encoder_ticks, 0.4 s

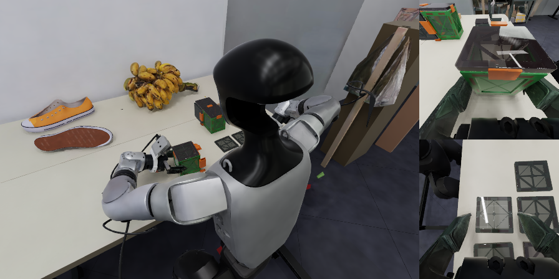R joints -41 -89 70 28 50 -36 72, 204 -269 33, 3 62 -78, 100 -7 -1, 81. L joints -55 48 -60 31 -47 -14 -69, 284 39 44, -11 -90 -42, -99 12 0, 73. Camera -175 232 572, 62 -43 -66, -57 -83 0
1578,1038,2844,2366,2613,1640,2867,81,1425,2600,1366,2400,1518,1891,1260,73

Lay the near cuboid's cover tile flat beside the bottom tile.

1406,973,2801,1955,2610,2059,2720,82,1425,2600,1366,2400,1518,1891,1260,60
